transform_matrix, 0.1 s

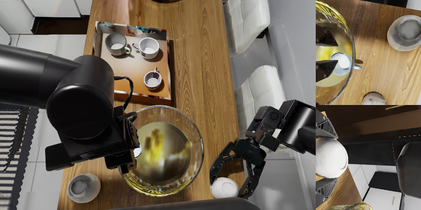R 150 -184 42, -78 50 -38, 54 84 0, 75. L 245 76 106, 3 -8 -100, 98 22 2, 27. Camera 146 8 714, 37 -1 -93, -1 -100 1
right matrix: -0.322 0.539 -0.778 0.150 0.201 0.842 0.501 -0.184 0.925 0.005 -0.379 0.042; gripper: 0.075
left matrix: -0.216 0.976 0.035 0.245 0.973 0.218 -0.080 0.076 -0.086 0.016 -0.996 0.106; gripper: 0.027

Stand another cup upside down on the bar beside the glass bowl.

right matrix: -0.310 0.544 -0.780 0.151 0.204 0.839 0.505 -0.186 0.929 -0.003 -0.371 0.033; gripper: 0.035
left matrix: -0.215 0.976 0.034 0.244 0.973 0.217 -0.079 0.076 -0.085 0.017 -0.996 0.106; gripper: 0.028
